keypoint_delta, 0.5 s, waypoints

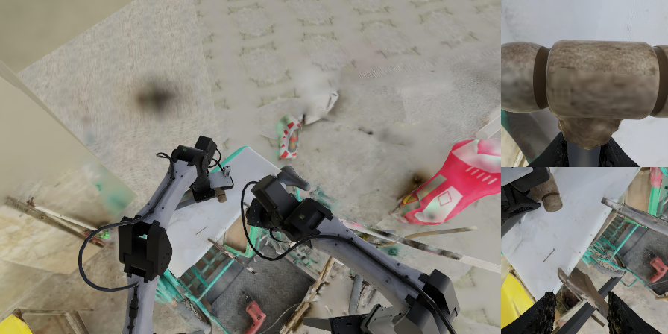R -3 748 243, -44 85 30, 87 49 -10, 38. L -165 870 351, 2 100 -2, 33 -3 -94, 19. Camera 916, -2 88 47, 100 2 0

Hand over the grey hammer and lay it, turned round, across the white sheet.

R500500500505503499497498500 L493533506481500515494499479
